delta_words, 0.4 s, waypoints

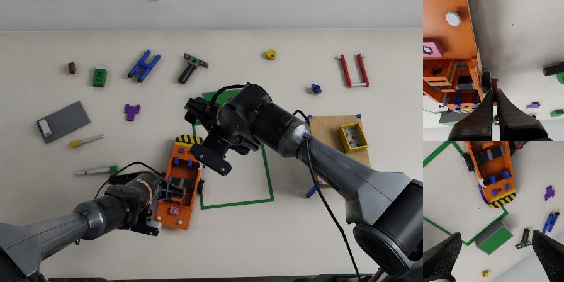R 8 685 327, -21 94 28, -84 -32 43, 94. L -130 798 256, 10 86 50, -98 0 20, 5. Camera 850, 0 91 41, 100 0 0

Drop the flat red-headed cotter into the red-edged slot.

R right 0 tipaway 0 open 1 L right 2 up 4 tipaway 0 open 12
